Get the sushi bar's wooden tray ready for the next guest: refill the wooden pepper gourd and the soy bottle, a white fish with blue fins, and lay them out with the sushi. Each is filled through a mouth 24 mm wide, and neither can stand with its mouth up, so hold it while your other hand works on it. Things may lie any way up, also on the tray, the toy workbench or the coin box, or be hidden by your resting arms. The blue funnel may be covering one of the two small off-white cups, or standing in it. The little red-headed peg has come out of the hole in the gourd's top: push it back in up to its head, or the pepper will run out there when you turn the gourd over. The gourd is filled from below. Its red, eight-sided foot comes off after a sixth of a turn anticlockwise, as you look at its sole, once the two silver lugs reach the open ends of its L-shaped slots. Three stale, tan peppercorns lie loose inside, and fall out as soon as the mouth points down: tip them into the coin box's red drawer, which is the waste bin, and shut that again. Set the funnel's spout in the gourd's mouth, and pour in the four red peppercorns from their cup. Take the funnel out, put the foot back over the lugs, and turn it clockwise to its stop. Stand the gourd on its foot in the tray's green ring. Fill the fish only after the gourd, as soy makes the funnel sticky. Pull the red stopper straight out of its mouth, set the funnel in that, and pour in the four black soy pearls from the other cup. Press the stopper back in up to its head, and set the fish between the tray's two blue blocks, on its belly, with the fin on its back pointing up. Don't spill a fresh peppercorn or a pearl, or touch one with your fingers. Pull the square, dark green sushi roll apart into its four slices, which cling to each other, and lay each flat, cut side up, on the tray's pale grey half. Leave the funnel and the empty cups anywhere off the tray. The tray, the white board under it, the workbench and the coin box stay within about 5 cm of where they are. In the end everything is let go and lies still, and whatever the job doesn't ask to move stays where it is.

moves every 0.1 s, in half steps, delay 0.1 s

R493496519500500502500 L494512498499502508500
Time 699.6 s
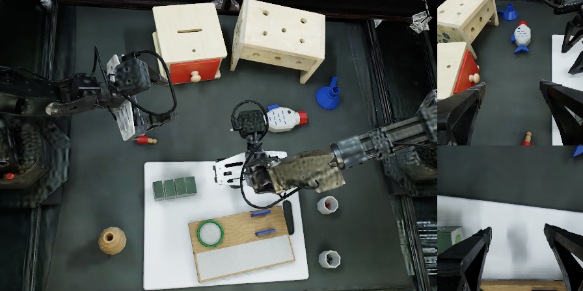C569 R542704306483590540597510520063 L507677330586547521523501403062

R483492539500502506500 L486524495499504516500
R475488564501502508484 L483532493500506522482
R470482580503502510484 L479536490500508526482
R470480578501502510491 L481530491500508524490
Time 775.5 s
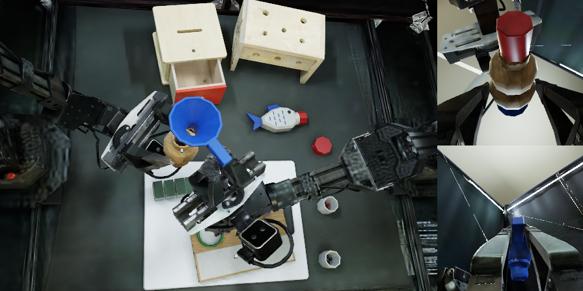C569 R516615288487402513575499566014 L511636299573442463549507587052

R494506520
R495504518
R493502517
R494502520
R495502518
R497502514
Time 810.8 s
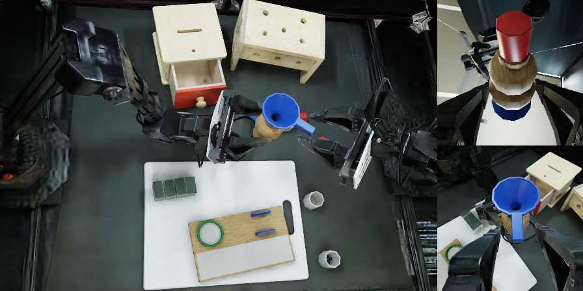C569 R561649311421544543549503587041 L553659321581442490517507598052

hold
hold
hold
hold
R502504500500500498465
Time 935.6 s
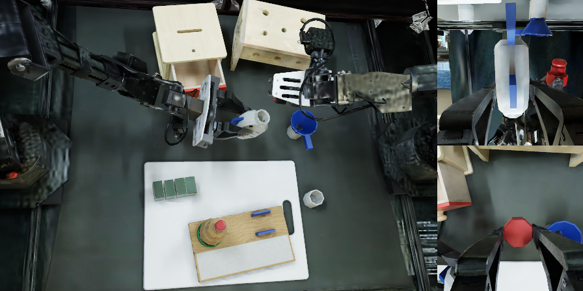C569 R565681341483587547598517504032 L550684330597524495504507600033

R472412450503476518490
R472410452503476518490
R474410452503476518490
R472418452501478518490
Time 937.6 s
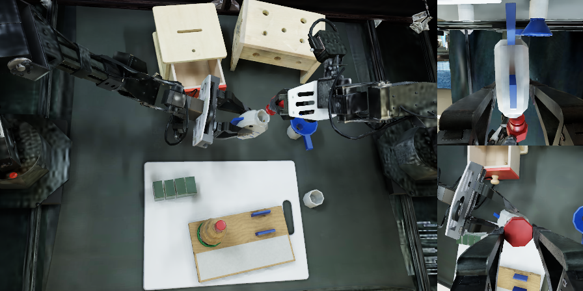C569 R555664326457580541590534528032 L550684330597524495504507600033

R496498494
R498500496
hold
hold
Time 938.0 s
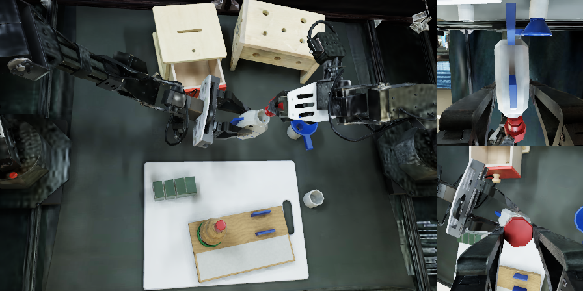C569 R555664325456580541589534529032 L550684330597524495504507600033

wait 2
R498504498502500500490
R496508498502502502490
R496508496
R496512498
R496512500
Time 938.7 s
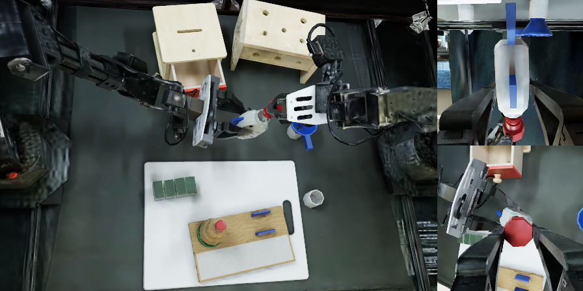C569 R554665325456579541589535528032 L550684330597524495504507600033

R496510500
R498508500
R498504500
hold
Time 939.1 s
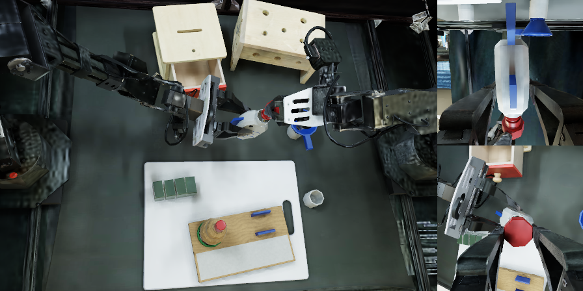C569 R554667325456579541589535528032 L550684330597524495504507600033

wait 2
R500502500
R500504500
R498504502
R498504500
R498506500
R498506500
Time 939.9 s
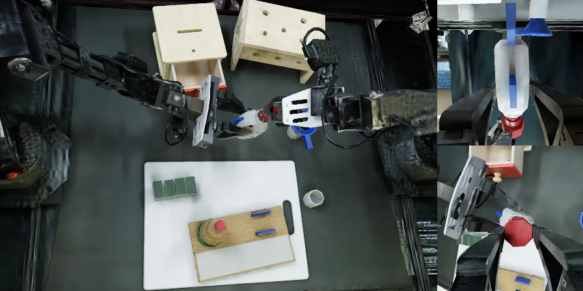C569 R553667324456579542589535528032 L550684330597524495504507600033

R498508500
R498510502
R496514500
R494518502
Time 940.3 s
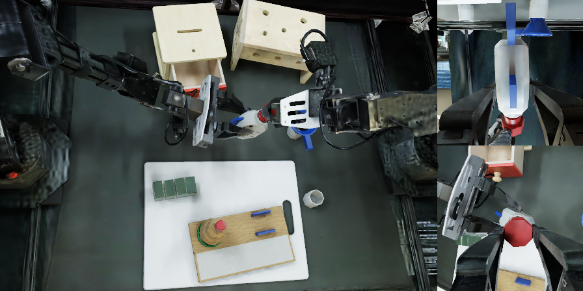C569 R553669324456579542589535528032 L550684330597524495504507600033

R494518500
R496514500
R496512500
R494512500
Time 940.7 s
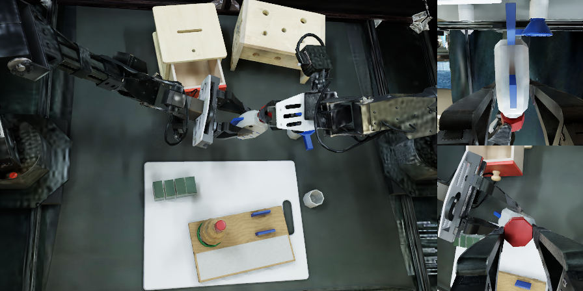C569 R552672324456579542589535528032 L550684330597524495504507600033

R494512500
R496512500
R496510500
R498506500
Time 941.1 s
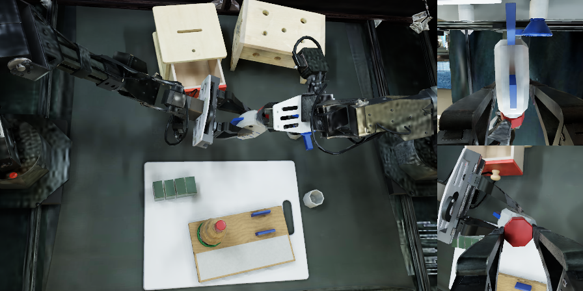C569 R552673324456579542589535528032 L550684330597524495504507600033

R498502502
R498504500
hold
R498504500
hold
hold
hold
hold
L502496502
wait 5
L502496500
hold
R500502502500500502522
R500502502500500502522
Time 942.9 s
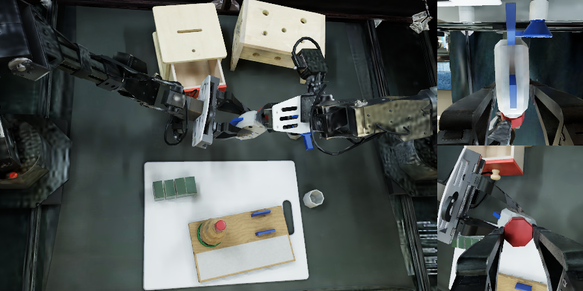C569 R551674324455579542589535528034 L550684330597524495504507600033

R502500502500500500515
R502496504 L498504498
R502498504 L498506498
R502496502 L496506500
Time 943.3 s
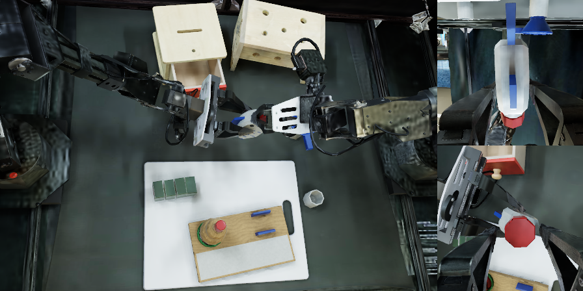C569 R551674324455579541589536529052 L550683330597523495503507600033

L498504498
L498506498
R500496500 L498504500
R500496502
L498504500
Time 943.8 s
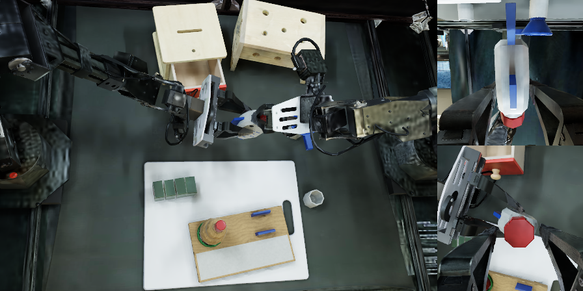C569 R551674324455579541589535529052 L550684330597524495504507600033

R509480491
R519462483
R524446476
R523438468
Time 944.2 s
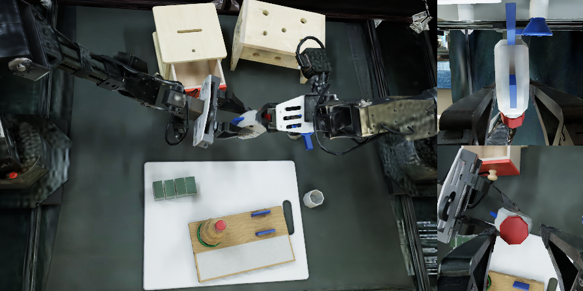C569 R554672324457580542590534528052 L550684330597524495504507600033

R505470484500500504500 L491514481503500508490
R486504503502502506500 L485528461507502515490
R468534522501504508460 L477526436512506521490
R464558531504506506460 L474520424516508523490
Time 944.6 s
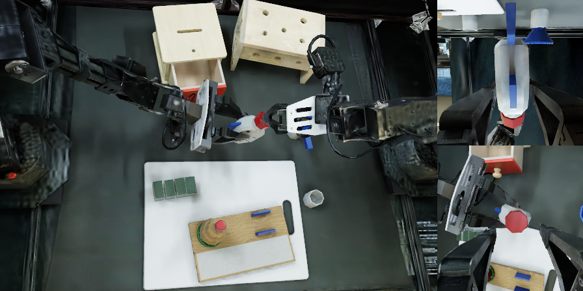C569 R554668322454578542589537528046 L549688327595530495503505600033

R467564538504508504468 L471516428518508521490
R467566538504508502487 L471500428518508521490
R463568537502506502500 L471486428518506521490
R467566536502506502500 L475478430517506519490
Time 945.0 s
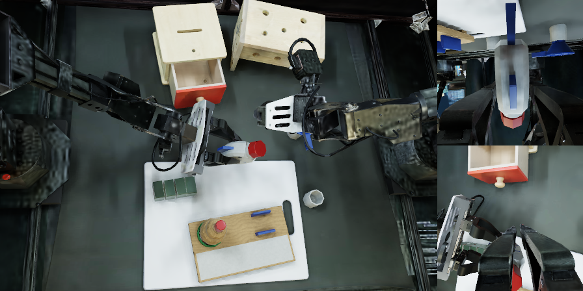C569 R547678327453576545588539525004 L544690314590544495508495600033

R465564537504506504500 L481466434513504519490
R465570537504506504500 L490448441511502519490
R467564534502506502500 L498442448509500517490
R469566538502506502500 L508442452505496518490
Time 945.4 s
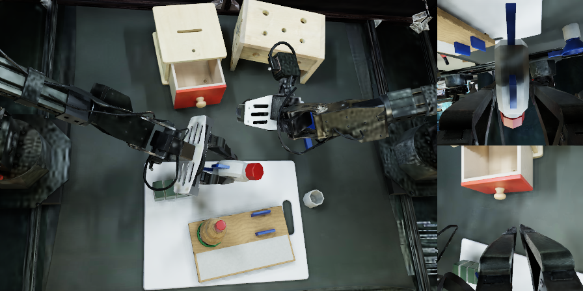C569 R541689333453574548588541523004 L540685303583556497511488599033

R463562539504508504500 L513446459500490522490
R461554535504506506500 L515452465498490522490
R466546529504504506500 L523460466496488526490
R468542528502504506500 L531468466493484534490
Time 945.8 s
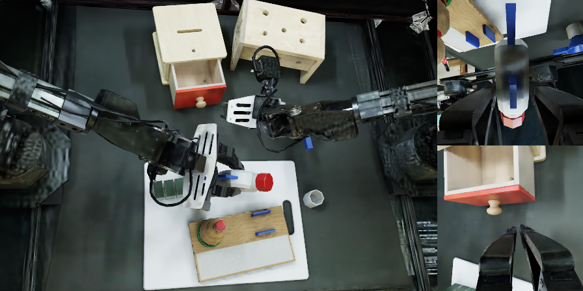C569 R535700339454572551588543520004 L542678297574567502507489599033

R479524516 L537490467495482540490
R489510511 L539502467495482542490
R494498506 L540514471495482542490
R496498504 L542522473495482542490
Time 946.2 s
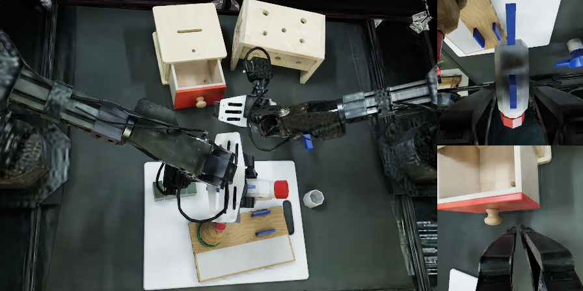C569 R532705342453571552588544519004 L547677293556582507497493600033

R496496502 L542530475495482540490
R496496504 L544538473495482540490
L544548471495482540490
L544550473495484538490
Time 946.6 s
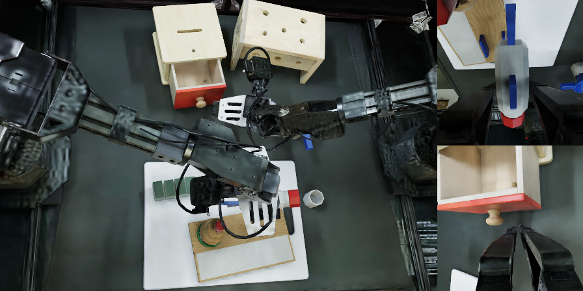C569 R532704342453571552588544519004 L553685289533594510486494599033

L531532482496488526490
L525526490496490520490
L523524492497492516490
L521524494499492514490
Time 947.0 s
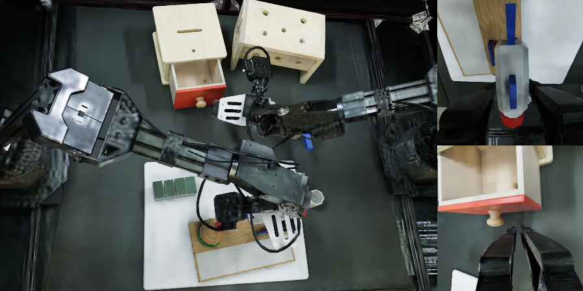C569 R532704342453571552588545519004 L558693285516598509480494598033

L518520497499494512490
L516512499499494510490
L512506501500496506490
L508502503
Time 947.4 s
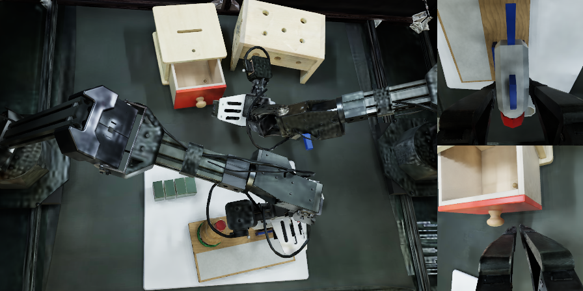C569 R532704342453571552587545519004 L560698284508599509478493597033

L508502503498498502490
L506506502
L506506504
L506502504500498500490
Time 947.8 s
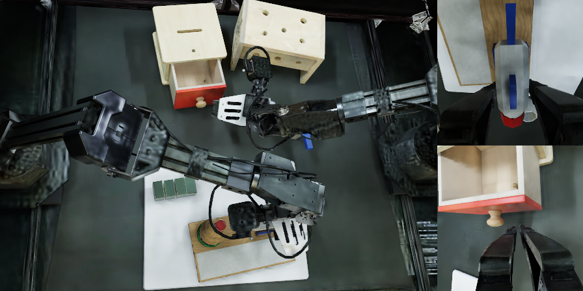C569 R532704342453571552588545519004 L561701283506599509477493597033

L504498502
L502492504
L504488504
L502488504
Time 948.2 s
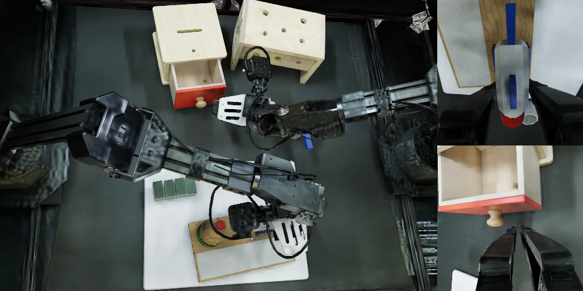C569 R532704342453571552588545519004 L561702283506599509477493597033

L504490504
L502494504
L502494502
hold
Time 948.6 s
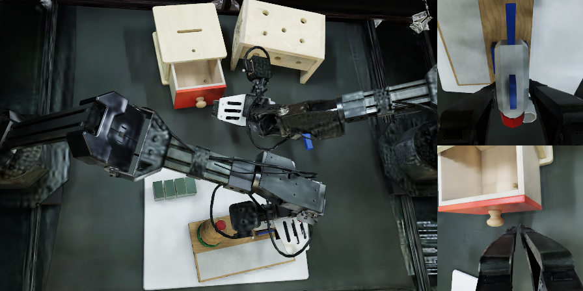C569 R532704342453571552588545519004 L561701284506599509476493597033

hold
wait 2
R499500508 L502498498498500502490
R498500520 L502498496
R493500538
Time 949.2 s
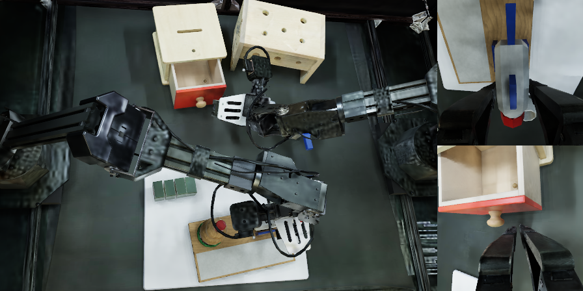C569 R532704342453571552587545519004 L561700284506599508476494597033

R490502551 L500508500
R490504557 L500506500
R487500559 L500506500
R487500559502500500500 L498506502
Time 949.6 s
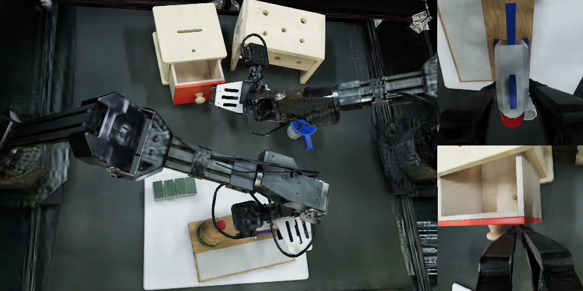C569 R530704350453571552587545519004 L562700283506600508476494597033

R489502559 L500506500
R493502540 L500506500
R493500536 L500508502
R493500534 L498508500
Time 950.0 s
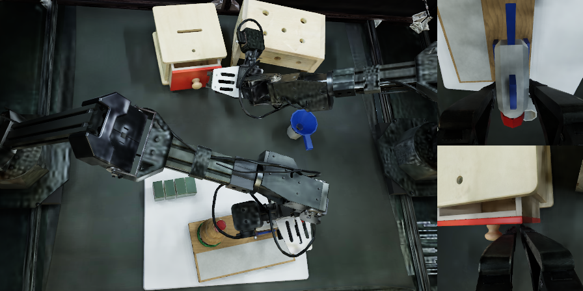C569 R529704359453571553588544519004 L562700283506600508476494597033

R496500530 L498508502
R494500526 L498512500
R494498522 L496518500
R494500520 L496522502
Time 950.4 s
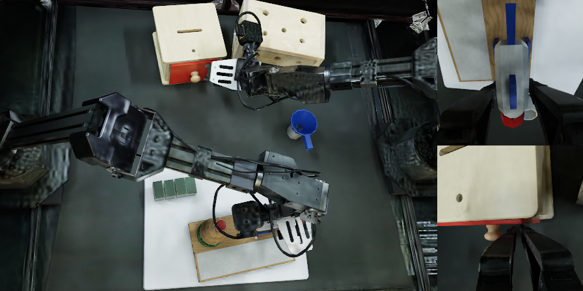C569 R528705363453571553588544519004 L562701283506600508476494597033

R497498516 L496526502
R497498510 L494524500
R498498504 L496520502
R498498506 L496524502
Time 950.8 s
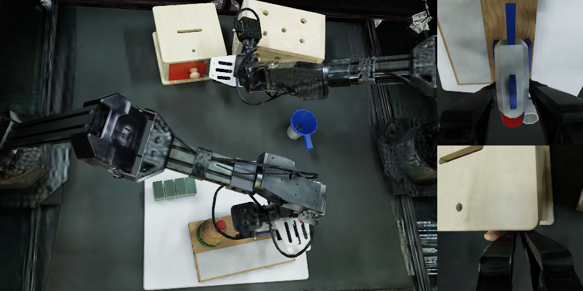C569 R528705365453571553588544519004 L562703283506600507476494597033

R500500504 L494520502
R500498504 L494520502
R500500504 L494518500
L494518500
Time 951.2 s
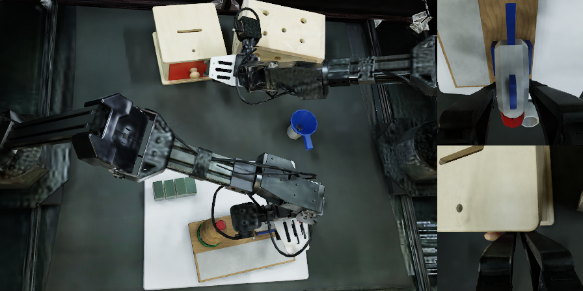C569 R527705365453571553588544519004 L562705284506600508476494597033

L494512500
L494510500
L494508498
L494512500
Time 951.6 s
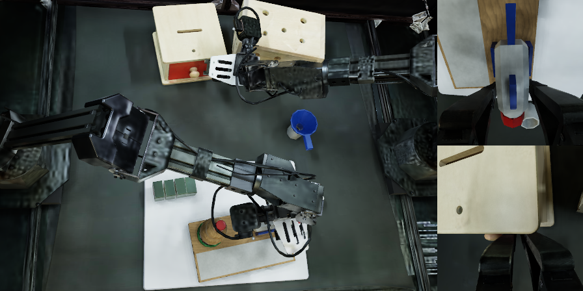C569 R527705366453571553588544519004 L562706284506600508476494597033

L496508500
L496504498
hold
hold
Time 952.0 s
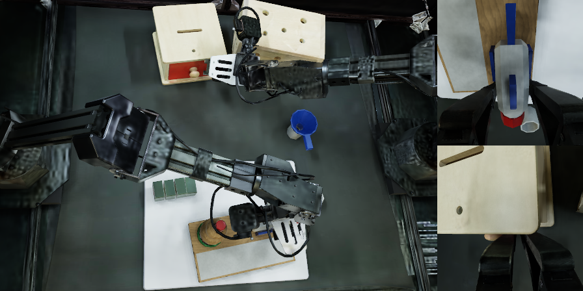C569 R527705366453571553588544519004 L562707284505600508476494597033

hold
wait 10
R503500482 L502498500500500500518
R507498466 L500498500500498500518
R512500451 L502498500500500500513
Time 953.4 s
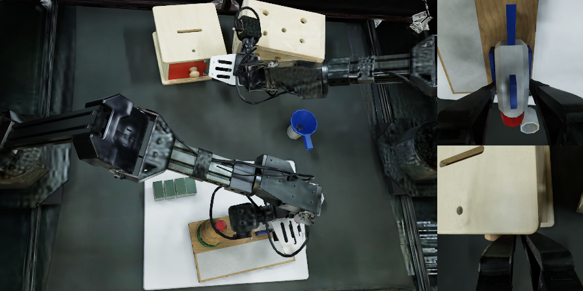C569 R527705366453570553588544519004 L561707284505600508476494597043

R513496439
R509490455
R504484474
R505486490 L502472500
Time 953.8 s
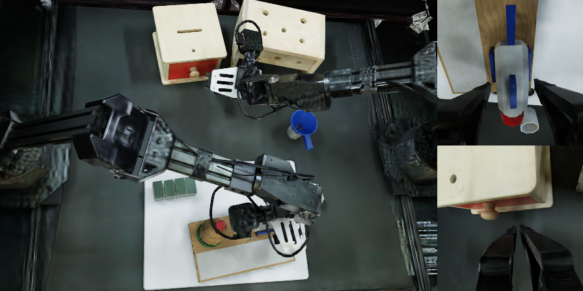C569 R529706359453571553588544519004 L561707284505600508476493597050

R505486492 L500446500
R505486492 L498428500
R505486492 L498418500
R503492492 L485426515
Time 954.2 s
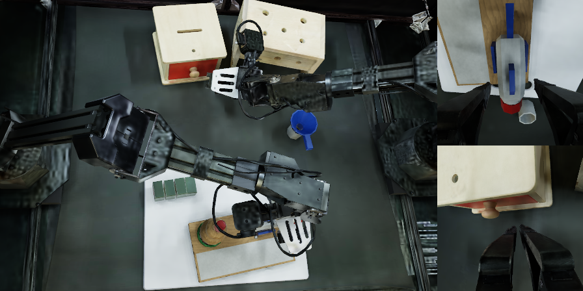C569 R529705359453571553588544519004 L561700284503600508476493597050

R501496492 L468438526500500494500
R498496496 L451452536501500492507
L440458546501498492507
L432462547501498492500
